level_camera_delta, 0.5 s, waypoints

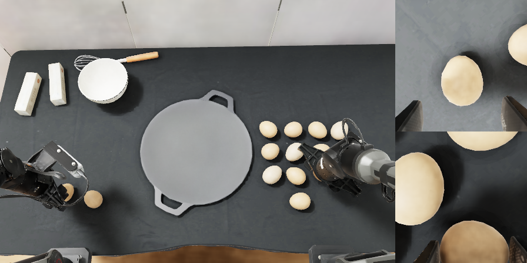R 296 835 231, 13 98 12, 69 0 -72, 47. L -351 789 185, 5 100 7, 78 0 -63, 56. Camera 866, -2 92 38, 100 2 0

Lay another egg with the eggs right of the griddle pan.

R500504497499500500494 L500500500500500500501
